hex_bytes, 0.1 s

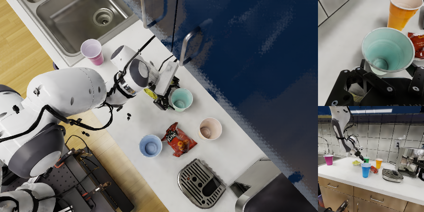R 81 955 286, 66 68 -31, -41 -2 -91, 87. Camera 1029, 0 96 26, 100 0 0

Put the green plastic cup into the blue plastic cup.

801802824800800800000
